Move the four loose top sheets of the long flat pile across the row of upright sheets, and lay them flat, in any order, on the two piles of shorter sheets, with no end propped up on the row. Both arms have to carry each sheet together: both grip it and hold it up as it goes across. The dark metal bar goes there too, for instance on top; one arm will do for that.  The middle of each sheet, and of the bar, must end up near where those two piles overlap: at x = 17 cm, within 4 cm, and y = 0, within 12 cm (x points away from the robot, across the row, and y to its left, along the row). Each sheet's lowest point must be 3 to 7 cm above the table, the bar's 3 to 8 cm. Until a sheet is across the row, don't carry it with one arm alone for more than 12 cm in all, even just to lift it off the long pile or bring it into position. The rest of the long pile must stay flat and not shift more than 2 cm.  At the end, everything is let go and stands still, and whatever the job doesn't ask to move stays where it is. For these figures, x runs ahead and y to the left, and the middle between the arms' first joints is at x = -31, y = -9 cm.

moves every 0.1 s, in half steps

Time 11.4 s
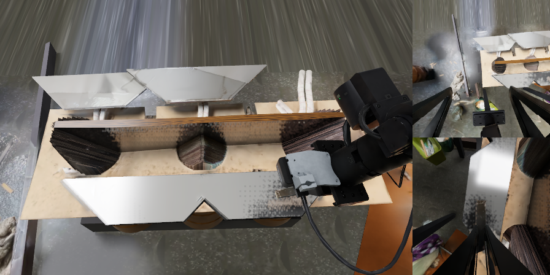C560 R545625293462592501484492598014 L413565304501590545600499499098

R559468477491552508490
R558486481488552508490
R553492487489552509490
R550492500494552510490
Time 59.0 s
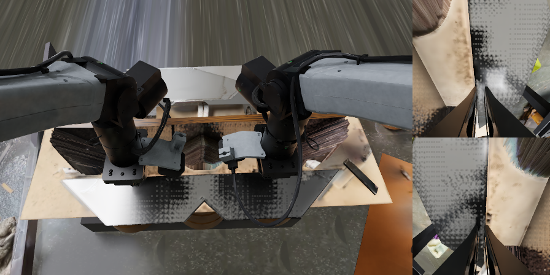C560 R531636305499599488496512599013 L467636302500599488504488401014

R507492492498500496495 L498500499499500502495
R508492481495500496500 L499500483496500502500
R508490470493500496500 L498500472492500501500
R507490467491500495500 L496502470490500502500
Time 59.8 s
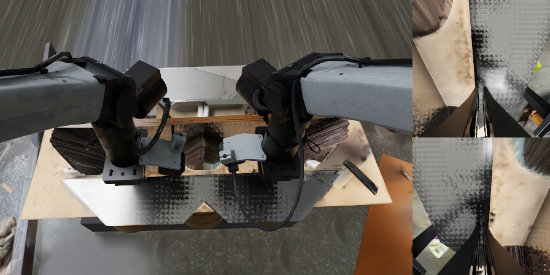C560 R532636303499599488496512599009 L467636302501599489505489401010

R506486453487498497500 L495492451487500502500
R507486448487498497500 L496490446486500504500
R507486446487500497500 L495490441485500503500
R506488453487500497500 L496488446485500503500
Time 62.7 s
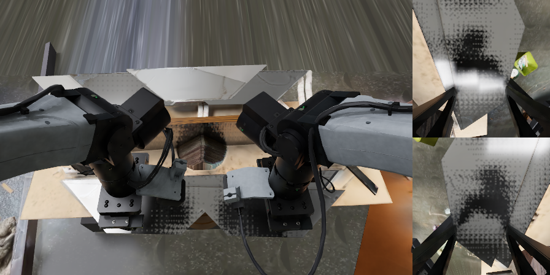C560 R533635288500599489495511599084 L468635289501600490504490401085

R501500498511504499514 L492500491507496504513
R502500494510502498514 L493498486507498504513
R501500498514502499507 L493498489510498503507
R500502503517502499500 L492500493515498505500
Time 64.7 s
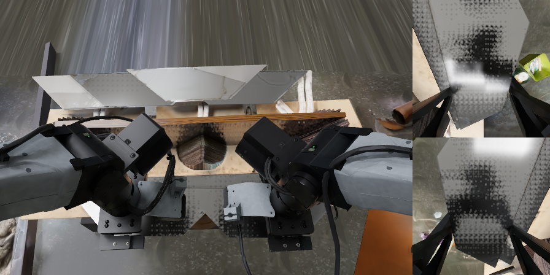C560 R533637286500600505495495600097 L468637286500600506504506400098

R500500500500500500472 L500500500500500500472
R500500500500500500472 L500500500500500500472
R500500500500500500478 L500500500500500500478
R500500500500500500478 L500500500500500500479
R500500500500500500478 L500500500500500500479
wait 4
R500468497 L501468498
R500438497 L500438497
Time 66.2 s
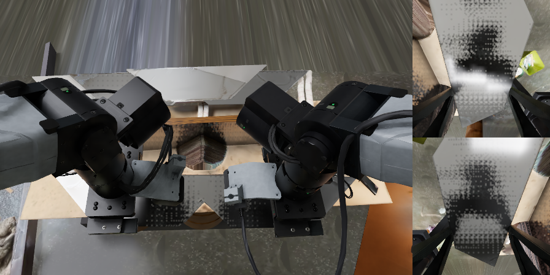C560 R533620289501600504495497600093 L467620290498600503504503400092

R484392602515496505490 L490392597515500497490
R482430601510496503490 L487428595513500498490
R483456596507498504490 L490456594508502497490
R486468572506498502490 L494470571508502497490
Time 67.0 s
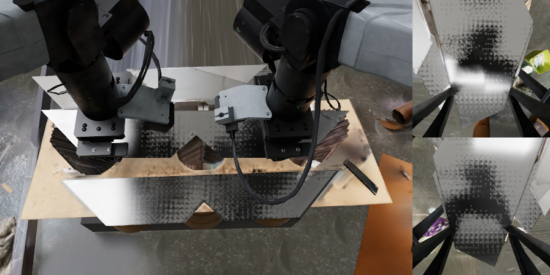C560 R529608314501600508494492599093 L464608313498600508506508400092

R487482586513498503490 L495484585514502496490
R487480592513498503490 L496482591514502496490
R486480609516498503490 L493482607517500496490
R486484590513498503490 L495484588514500496490
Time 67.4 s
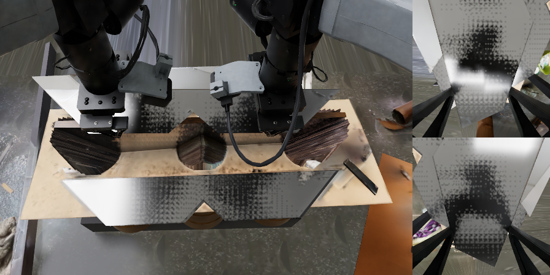C560 R527608326501599511493489599093 L462608325498599510506510401092

R488492587513498503490 L497492587515500497490
R487496592513498503490 L496496591515502497490
R486500606516498503490 L494500605517502496490
R484516608515498505490 L493514607515502497490
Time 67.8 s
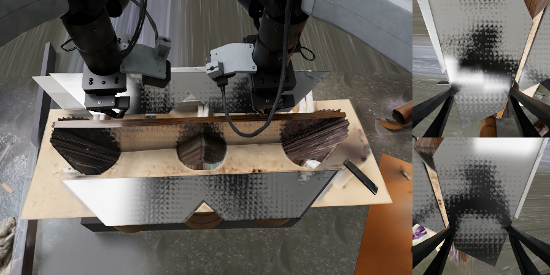C560 R526610337501599513492487599093 L461610336498599512507512401092

R487526602513498503490 L495524601514502496490
R488524587510498503490 L498524588513502498490
R491530572507498504490 L499530572508502497490
R493530554503500503490 L502532557504502495490
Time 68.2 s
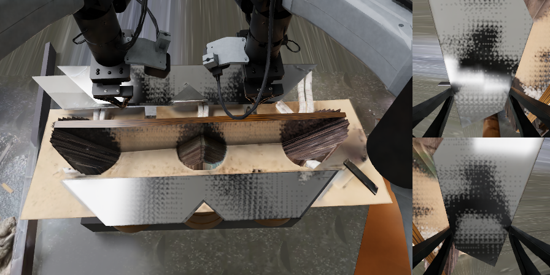C560 R525617347500599513492487599093 L460617346498599512507512401092

R495530543500500503490 L502530547504502495490
R494526537 L502526541501502496490
R497514529 L504514532504502495490
R498508524503500503490 L505508528504504495490
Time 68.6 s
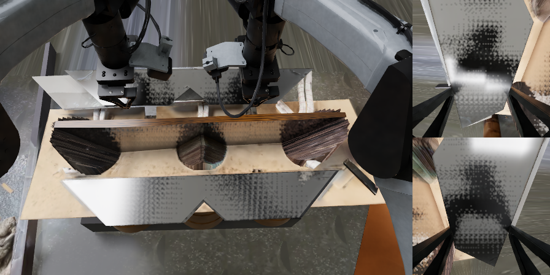C560 R525622350501600509492491599093 L460622348498600509507509401092

R496506523502500504490 L503506524504502495490
R495510522500500503490 L503510524501502496490
R496514517 L503514521
R497514516497500503490 L503514518498502496490
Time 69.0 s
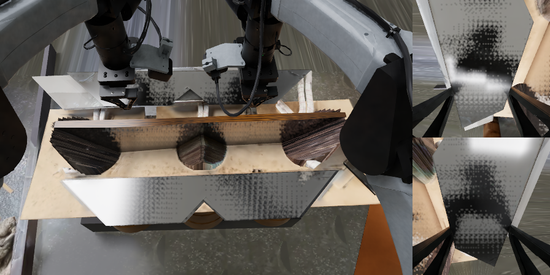C560 R525625351501600507492493599093 L460625349498600507507507400092

R497514516 L503512515
R497510516499500504490 L503508518
R497506513 L503504515
R497500513 L504500517
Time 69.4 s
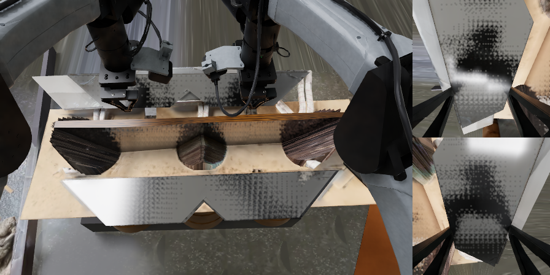C560 R525626351501600506492495599093 L459626349498600505507505400092

R497500513 L504498517
R497500513 L504498517
R497500513 L503498518
R498500511 L504498517
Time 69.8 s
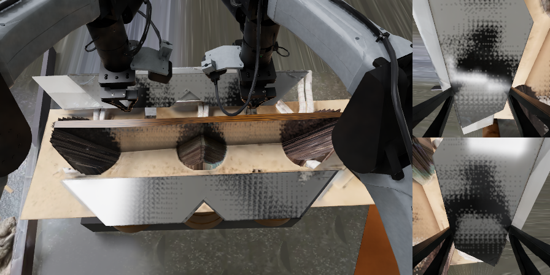C560 R525627351501600506491495599093 L459627349498600505508505400092

R498498511 L505496515
R498496509 L505496512
R498496509 L505494512
R498498506 L505496510
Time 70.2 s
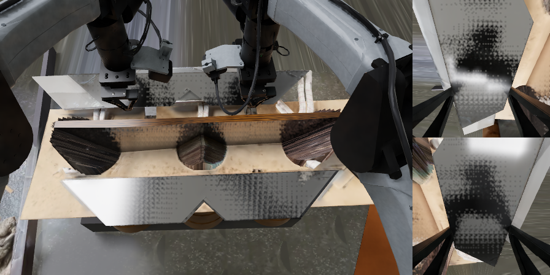C560 R525626352501600506491494599093 L459627350498600506508506400092

R498498506 L505496510
R497500503 L503498505
R497500503 L502498504
L503498503
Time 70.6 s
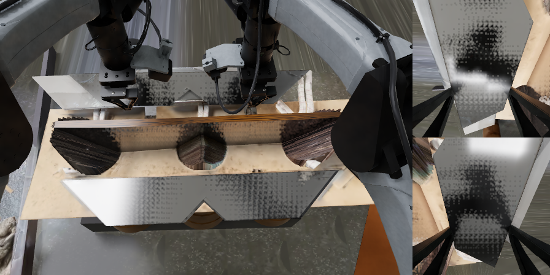C560 R525626352500600506492494599093 L459626350499600506508506400092

L503498503
L503498503
hold
hold
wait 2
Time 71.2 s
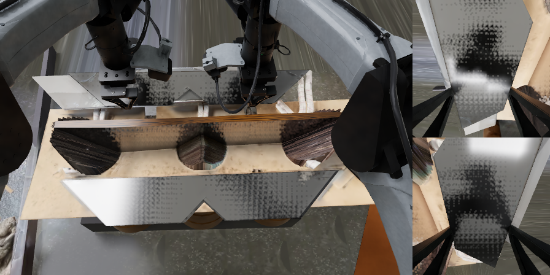C560 R525626353500600506492494599093 L459626351499600506507506400092

hold
hold
hold
hold
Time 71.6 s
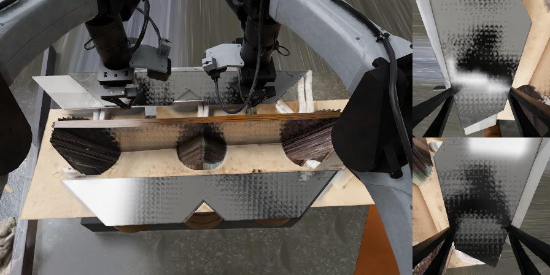C560 R524627353499600506492494599093 L459626351499600506507506400092

hold
hold
R500496500501500498514 L500500500498500499514
R500496500501500498506 L500500500498500499507
R501496498501498498505 L501500498498500499506
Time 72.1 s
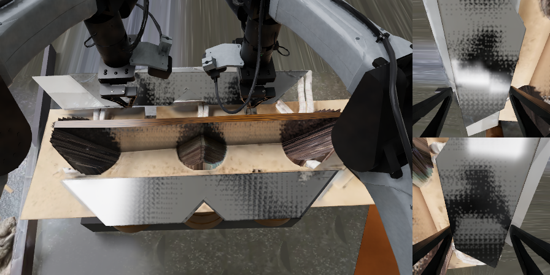C560 R524627352498600506492494600097 L460625352502600508505508400098

R503498500 L494508495496494505500
R503496500 L491510492495494506500
R503494500 L488510492495492506500
R503462500508498497500 L489478491502494507500
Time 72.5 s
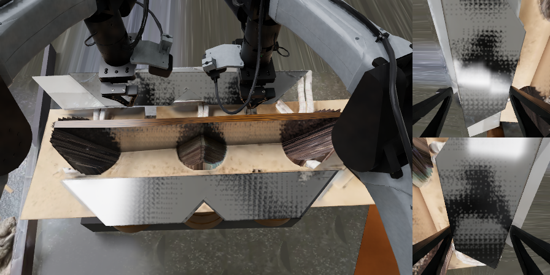C560 R524627352498600506492494600097 L461625353503600509505508400098

R504432498515500497500 L489446488508494507500
R506398481523506498500 L488412471516498509500
R506368466528512498500 L491378452523504510500
R503362444524510500481 L497358426519504508480
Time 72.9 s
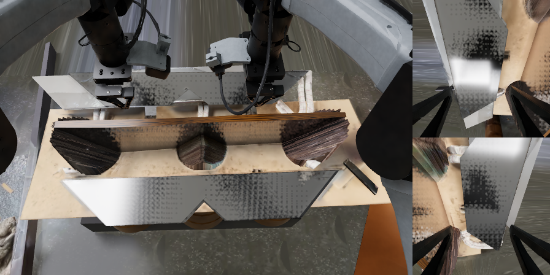C560 R526616347500599511495489599093 L460618347501599510504510401093

R500374432517506502481 L506356419517502504480
R510416421504504498466 L507394409506498505467
R519448416495502496475 L500436392491494508476
R526464411488500495488 L499458391484492510488
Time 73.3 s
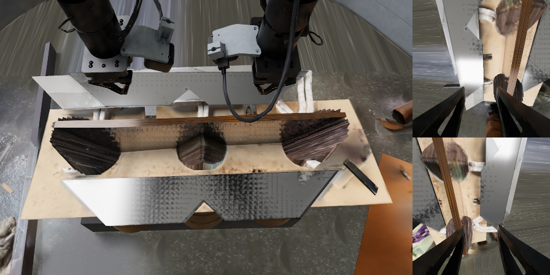C560 R527602336498599515496485599055 L464603337503599515502515401055

R524478407487500494489 L497474390482492508493
R521484405485500495489 L495478385485494505493
R516492401484500497495 L494482384488494505500
R510492424487500500500 L493478413492494503500
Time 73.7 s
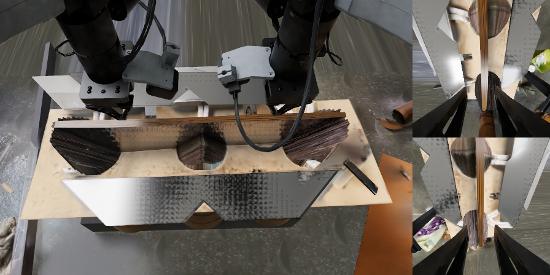C560 R530602323501600508495492600044 L466603322500600506503506400048

R509500428487502500488 L498486416490494502492
R508508426486502501488 L499500412489494501492
R509516413483502501494 L500510395483496501500
R501506435489500504500 L503500416489496498500
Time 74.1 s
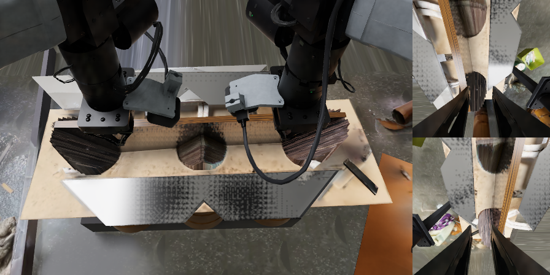C560 R533605310503600498496502600033 L466606310497600498503498400041

R494524458490500505500 L503516442493496496500
R489546472490500505500 L499540455491496495500
R491570471487500502500 L500564457488496495500
R489552482492500503500 L505544473494498495500
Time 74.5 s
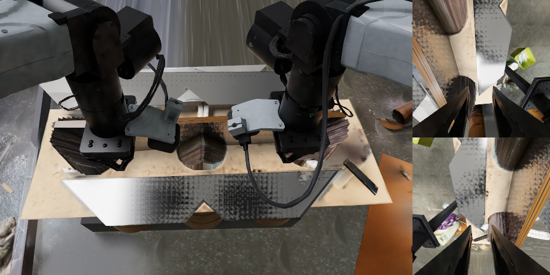C560 R534613304503600491496509600033 L465614303496599490504490401041

R484556491496500505500 L509546484500498494500
R483566498498500506500 L511558491501498493500
R487582494 L506574487
R486564498496500502500 L505558491
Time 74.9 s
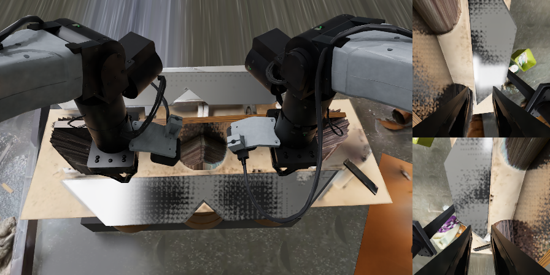C560 R534622303502600490496510599033 L466623301498599489504489401041

R484560507 L507554498
R484554510 L507550501
R489556504 L503550497
R493552499 L501546496
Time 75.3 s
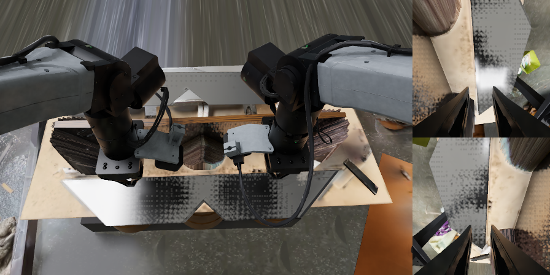C560 R533629304501600491496509600033 L466630302499600490504490401041

R493546499 L500538494
R493534499 L499528492
R493530502 L498522493497498500494
R494528500 L495520496496498502494
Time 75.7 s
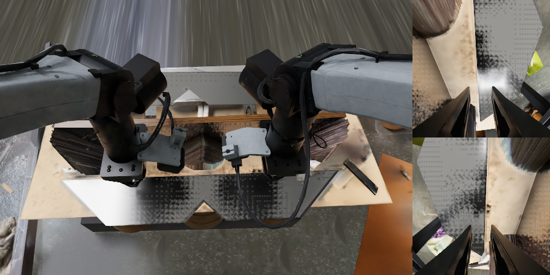C560 R533632305500600492496508600033 L467633303500600491504491400036

R496526499493500499500 L495518496
R497524497493500499500 L497514497
R500524497493500499500 L498510499
R498524496494500498495 L500508500498500499493
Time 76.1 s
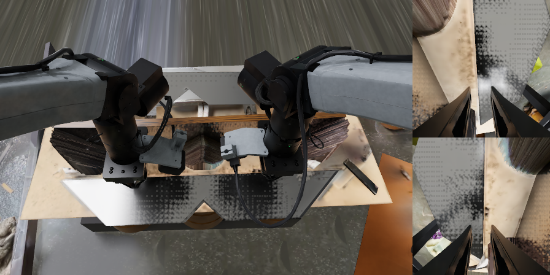C560 R532633306500600492496508600032 L467635303499599490504490401033

R500524494494498498495 L500508500498500499493
R499526492493498496500 L498508499
R502526491493500496500 L498508496
R502524491493500496500 L498506496
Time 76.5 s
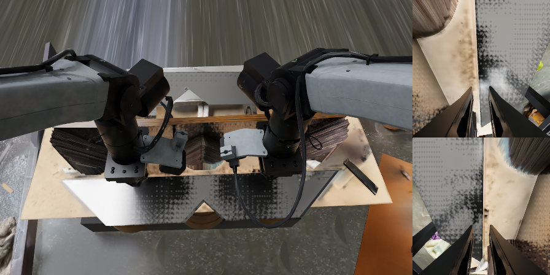C560 R532634306500600492496508600029 L467636303499599490504490401028

R503520490493500496500 L497506495
R502518491493500496500 L497506492
R502518491493500496500 L495504490
R501514493494500498500 L495504490
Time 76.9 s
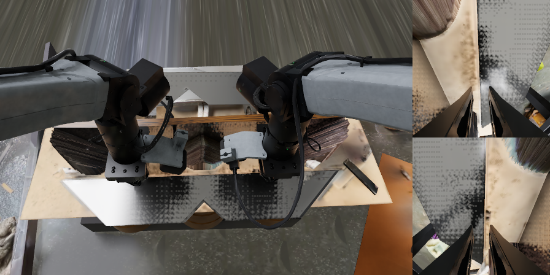C560 R533636305501600490496510599029 L467636304500600490504490401028

R501508496 L495504490
L495504490
L495504493
L495502496
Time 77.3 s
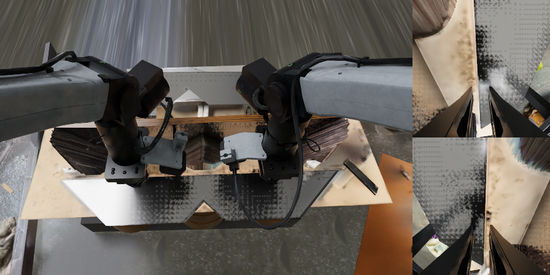C560 R533637305501599490496510599029 L467637303500599490504490401028

L495502496
L495502496
L495502496
L497502497
L497502497
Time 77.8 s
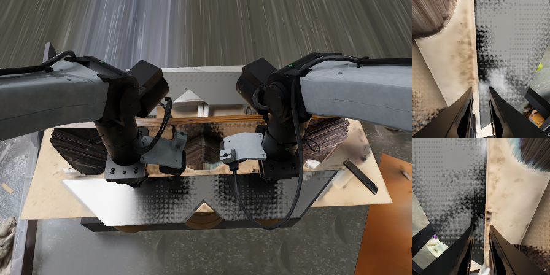C560 R533637305501599490496510599029 L467637303500599489505489401028

R498500499497500500484 L497500497500500500485
R499498502497500500484 L496498499499500502485
R500498500498500499488 L496494499502500501489
R501498496498500499495 L496494499502502501495
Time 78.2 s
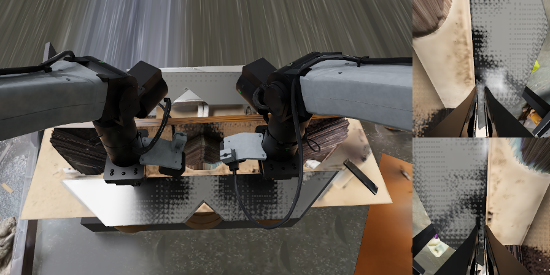C560 R532637305500599489496511599011 L467636302501599487505487401013

R502498483493500499500 L496492486497502503500
R503498471491500498500 L497492473495502503500
R502498470491500498500 L497492473495502503500
R503498463489500498500 L495488466492500503500
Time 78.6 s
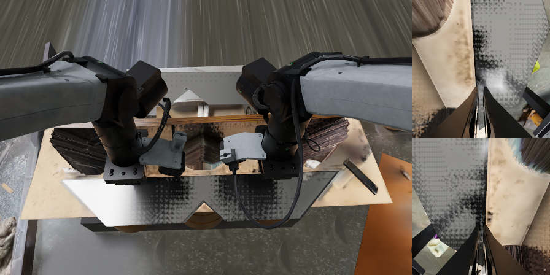C560 R532636305500599489496511599010 L467636302501599488505488401011

R504496456489500498500 L494486461489500504500
R503494450486498498500 L494484455489500504500
R505494451486498498500 L492484457489500504500
R505492451487498497500 L495488454489500504500
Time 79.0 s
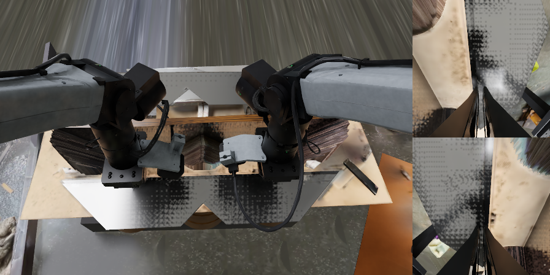C560 R532636303499599488496512599010 L467636300502599487505487401010

R507492448487498497500 L497490455489500504500
R507488446487498497500 L498490451489500504500
R509488450488500495500 L498490456489500504500
R510488458488500495500 L498490462490500505500
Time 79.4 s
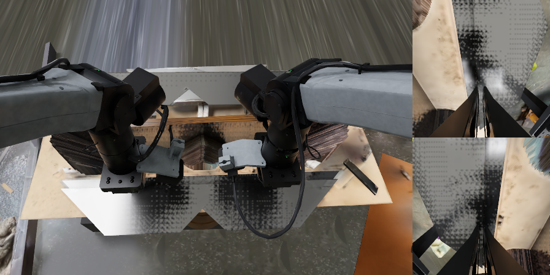C560 R531636300499599486496514599010 L467636298502599486505486401010

R511484465490500494500 L499490467492500503500
R512482468491498495500 L498488469492500503500
R512482468491498495500 L498488469492500503500
R500500500500500500500 L500500500500500500500
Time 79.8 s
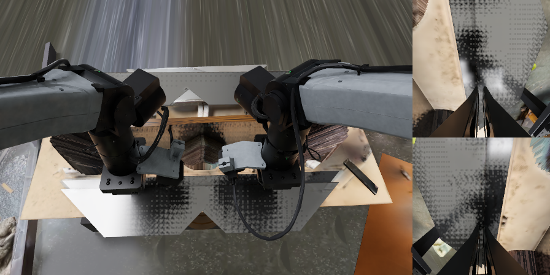C560 R531636299499599484496516599010 L467636297502599485504485401010

R500500500 L500500500
hold
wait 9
R508500488505500497500 L500500503506500502500
R512500476510498495500 L499502504510500503500
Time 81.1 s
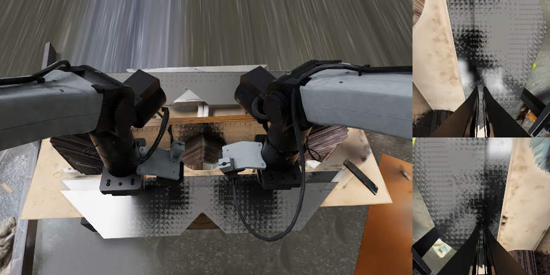C560 R531636299498599486496514599010 L467636296502599485505485401010

R515498468511498493526 L498500496512500505526
R514492462508498494526 L499498489512500505526
R513492466508500494538 L500496484512500505538
R513492469507502495526 L500496482515498505525
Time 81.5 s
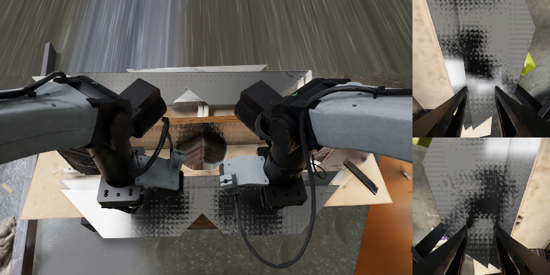C560 R531636292499599489495511599053 L467636292501599487504487401054

R513494472507502495537 L501498477513498503536
R513494479507502495525 L501498480513498503525
R511496484507502495513 L502498486510498503512
R510496495507502495500 L501500498510496503500
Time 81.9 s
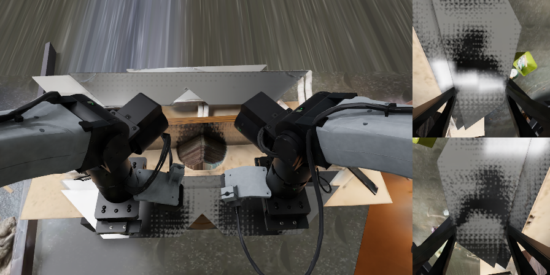C560 R532636289499600491495509599084 L467636287501600490504490401085

R509496492504502495514 L500500494509498502513
R510494488504502495514 L501498490507498504514
R511494491505502497507 L502498489509498502507
R511496496505502497500 L500498497507498504500
